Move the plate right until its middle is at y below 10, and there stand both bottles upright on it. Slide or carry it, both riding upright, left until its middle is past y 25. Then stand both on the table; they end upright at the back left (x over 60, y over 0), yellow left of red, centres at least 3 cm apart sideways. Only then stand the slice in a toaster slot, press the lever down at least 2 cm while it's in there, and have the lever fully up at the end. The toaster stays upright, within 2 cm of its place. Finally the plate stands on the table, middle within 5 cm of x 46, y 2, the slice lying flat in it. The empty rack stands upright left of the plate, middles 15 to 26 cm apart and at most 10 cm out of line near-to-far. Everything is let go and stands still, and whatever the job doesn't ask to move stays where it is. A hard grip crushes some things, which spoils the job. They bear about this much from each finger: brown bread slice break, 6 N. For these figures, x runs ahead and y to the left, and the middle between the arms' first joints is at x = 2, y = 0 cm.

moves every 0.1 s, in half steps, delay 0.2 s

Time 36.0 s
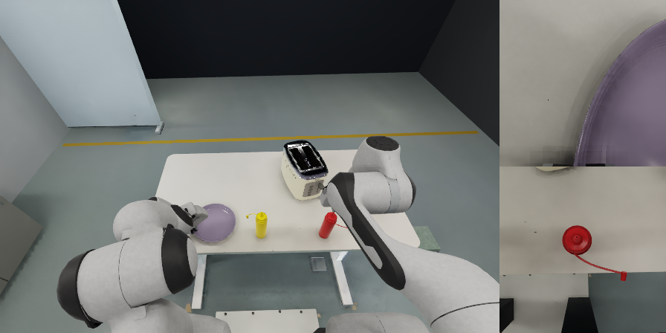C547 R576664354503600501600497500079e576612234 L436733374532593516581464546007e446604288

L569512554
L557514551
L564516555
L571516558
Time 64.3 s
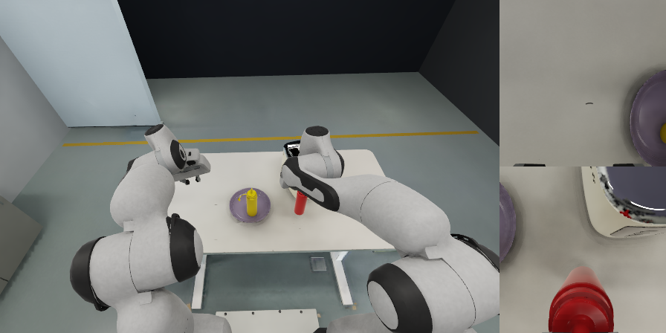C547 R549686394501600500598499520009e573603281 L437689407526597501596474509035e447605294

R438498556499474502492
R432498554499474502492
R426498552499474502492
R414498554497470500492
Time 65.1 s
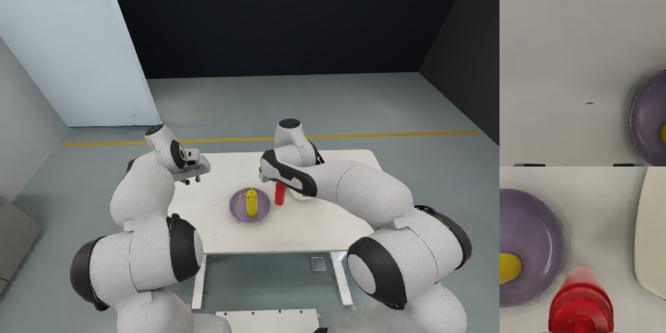C547 R528687407500600502592499539009e568606296 L437690407526597501596474509035e447605294

R427494526496476499492
R424496527496476499492
R420496526496474499492
R413496529496472499492
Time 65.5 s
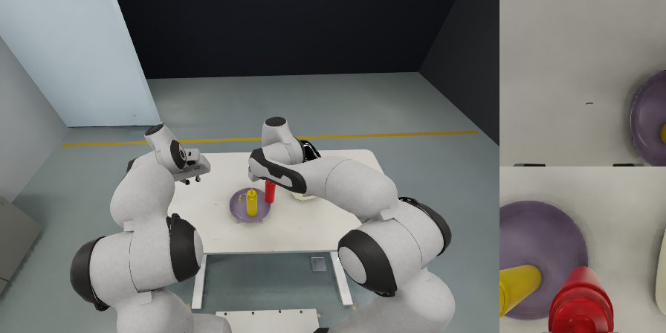C547 R517688410500600502588499548009e566609302 L437690407526597501596474509035e447605294

R427498524496476499492
R438510522496478499492
R449518520496482499492
R456524520496482499492
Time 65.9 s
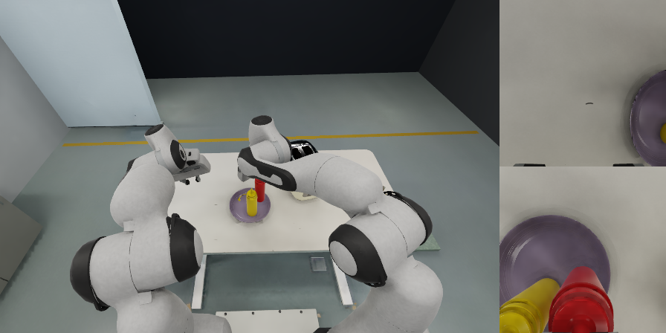C547 R505688412500600502582499557009e562612308 L437690407526597501596474509035e447605294

R460522518496484499492
R464518516497486500492
R473510513498488499492
R480508510498490499492
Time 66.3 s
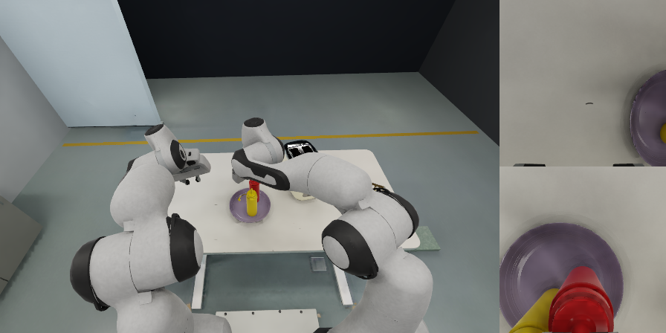C547 R501692414500600501580500561009e560614312 L437690407526597501596474509035e447605294

R486508510500492500492
R489512509499492502492
R491514509499492502492
R491518509500492500492
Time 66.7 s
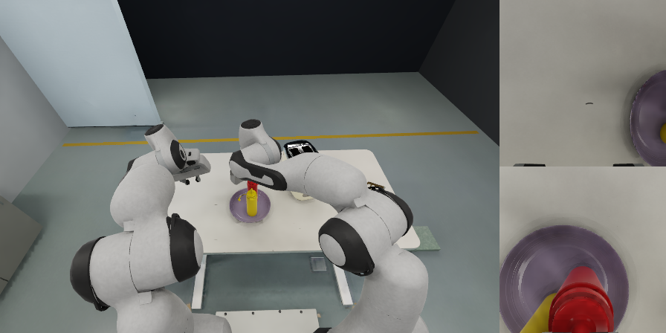C547 R499694414500600500579500562009e559615314 L437690407526597501596474509035e447605294

R491514509502492501492
R490508510502492501492
R490504507502494501492
R490502507502494501492
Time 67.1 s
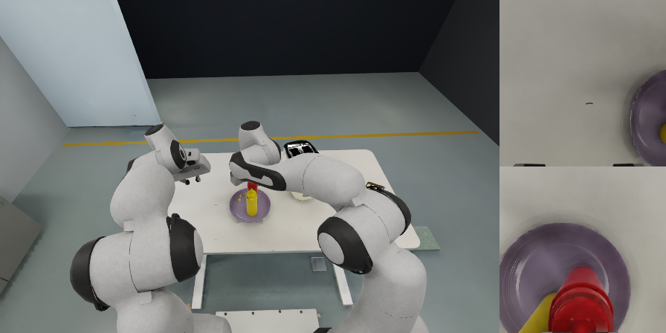C547 R499696414501600499578500562009e559616315 L437690407526597501596474509035e447605294

R490502507502494501492
R490502507502494501492
R490502507502494501492
R493502507
R495502507
R499502504
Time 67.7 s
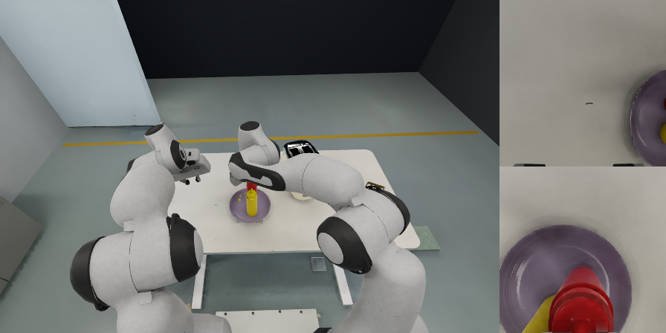C547 R498696414501600500577500564009e559616315 L437690407526597501596474509035e447605294

R502502504
hold
hold
hold
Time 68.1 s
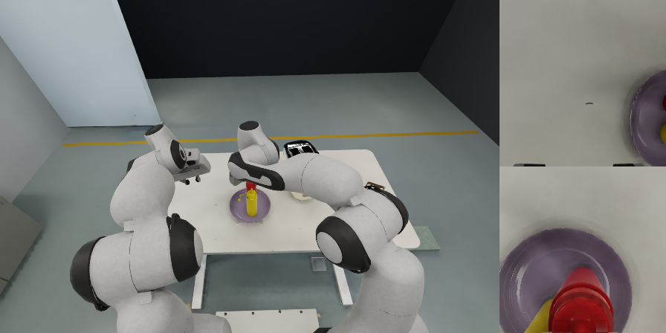C547 R497696415500600500576500565009e558617315 L437690407526597501596474509035e447605294

hold
R501502498499500502536
R501502498499500502536
R501502498499500502530
R500498497499500502508
R498494496
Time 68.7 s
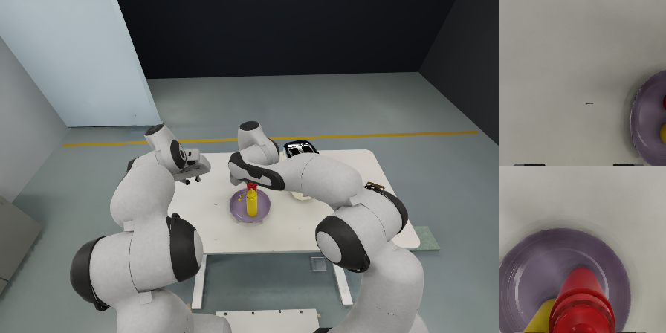C547 R498697416500600500576500565041e558617316 L437690407526597501596474509035e447605294

R498492496
R498492496
R498492496
R498494496
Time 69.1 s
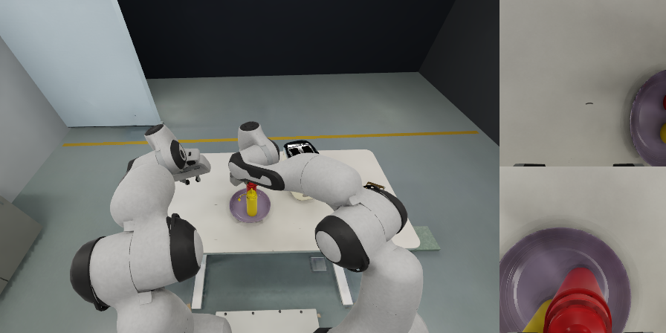C547 R498697416500600500576500565043e558617316 L437690407526597501596474509035e447605294

R499478494
R501462496
R520440492500500500500
R541428490500498497500
R555428488
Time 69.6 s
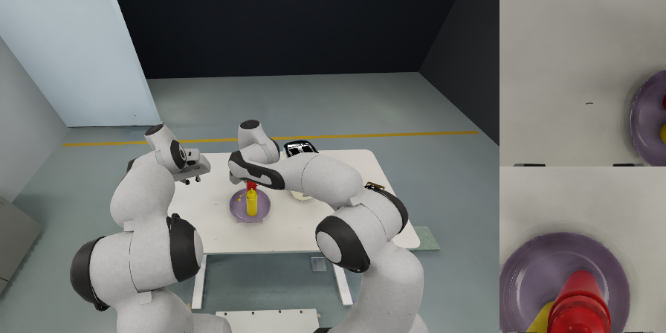C547 R497694416499600501576500565043e559616315 L437690407526597501596474509035e447605294

R579448485498496496500
R595472484498496496500
R607494481496494495500
R586508476496496495500
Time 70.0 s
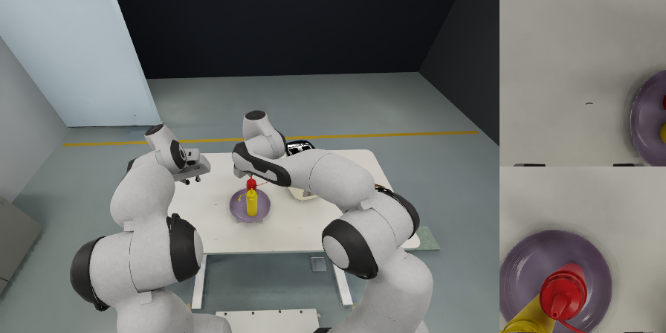C547 R505683417499600504575498566043e561613311 L437690407526597501596474509035e447605294

R587510471498496496535
R590510471500496497535
R599508472501494498522
R581506477
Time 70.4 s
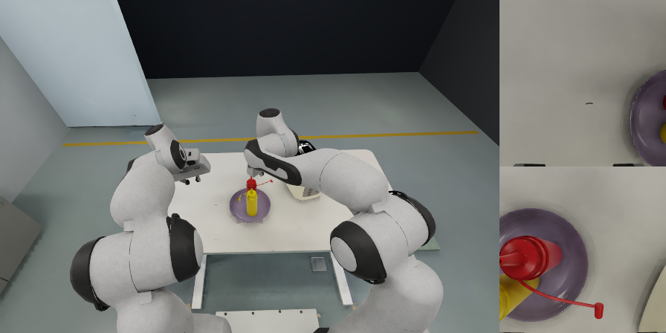C547 R516684416501600502573498568067e565611307 L437690407526597501596474509035e447605294

R585506477501496498500
R588508477502496497500
R596510475504494498500
R578508477504496498500
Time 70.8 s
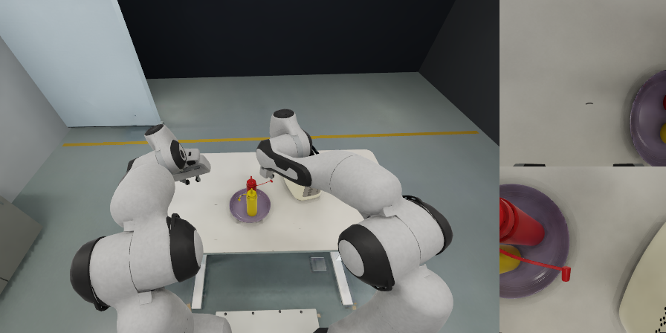C547 R528684415502600503571497570078e567609303 L437690407526597501596474509035e447605294

R582508475504496498500 L507508500
R585508475504494498500 L514514500
R595508477504494498500 L521520498500500497500
R578508477 L520520497
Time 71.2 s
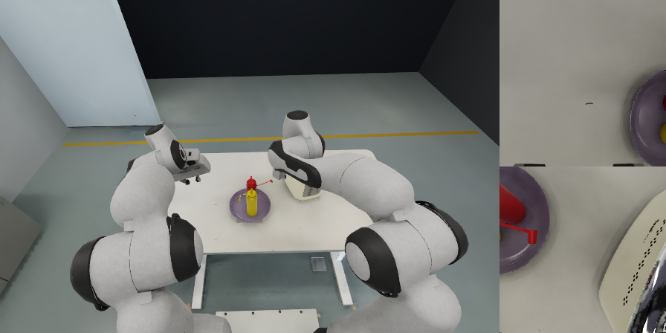C547 R540684415503600504569495572078e570607299 L437690407526597501596474509035e447605294

R580506478503496500500 L532534493501502496500
R582508478503494500500 L546546491500504493500
R592508478504494498500 L561556487501504491500
R577508479 L553548488501504491500
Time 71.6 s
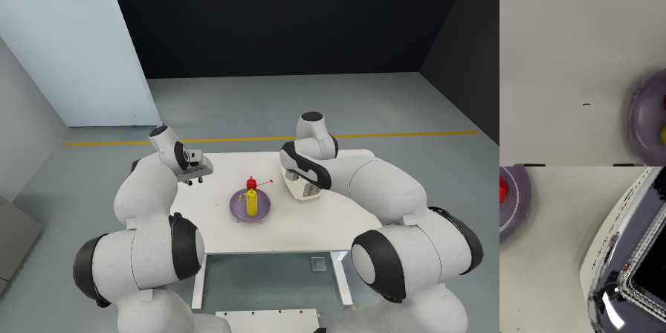C547 R554685414504600505567494574078e572606296 L440693407525597500596475508035e448605295

R580508478502496497500 L555550488503504490500
R582508478502494497500 L555554488504504488500
R591508479504492498500 L564560487504506488500
R574508479504494498500 L551550487503506490500
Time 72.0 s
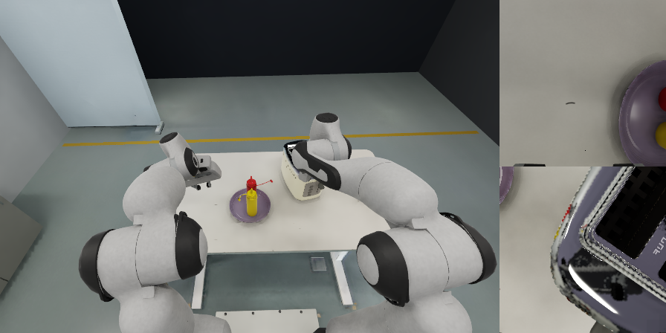C547 R564685413504600506566493575078e574605293 L448700407527596500596473507035e449606297

R577508479504496498500 L551550487503508490500
R580506478502494497500 L553550488504508488500
R590506478502494497500 L557556489505508489500
R574506479502494497500 L545546488504508491500
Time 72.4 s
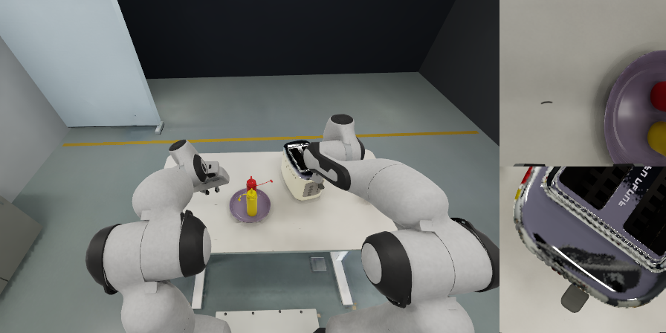C547 R576685412505600508563491577078e576605292 L456707406530595499595470505035e451606299

R578508480502494497500 L534538490504506491500
R581508479502494497500 L526528491504506491500
R590508481505494496500 L523524492503504492500
R573508481502496497500 L517518493505504493500
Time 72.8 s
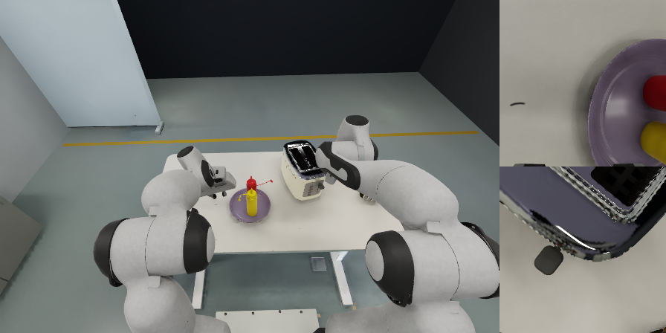C547 R588685411505599509561490579078e577604291 L463714405533594499594467503035e452607301

R576508480502494497500 L515514493505504493500
R577508482502494497500 L509508494503504495500
R587508481502492497500 L506506495503504495500
R572510482502494497500 L505506493503502495500
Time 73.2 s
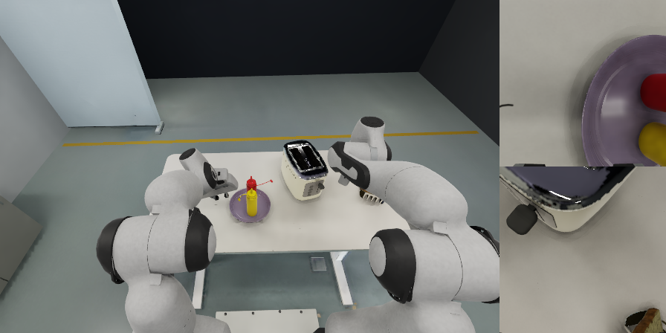C547 R600686410506599510559488580078e579604290 L464716405534594499594466502035e452608302

R573510484502494497500 L505506493503502495500
R577512486504494498500 L505504493
R588514487504494498500 L502502494
R570514488
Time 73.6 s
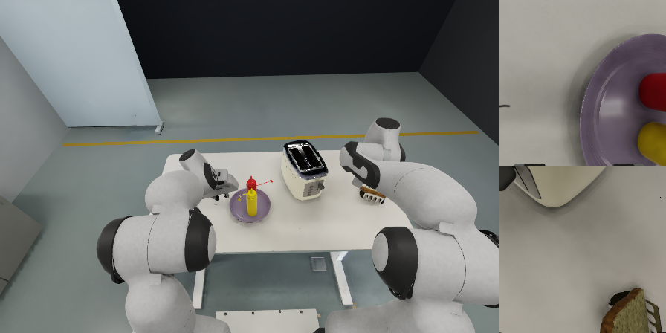C547 R613685409507599512556486582078e581604290 L465716404535594500594465501035e452608302

R574516489501496498500
R576518493501494498500 L498496499
R588518497501494498500 L498496499
R572516500 L498496499
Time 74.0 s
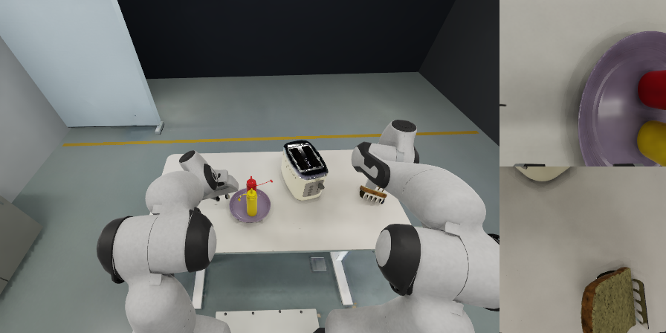C547 R624685407508599513554484583078e582604290 L465717404536593500593464501035e452608302

R565528502501496498500 L498496499
R554538507 L498496499
R549546508
R544546507500496500500
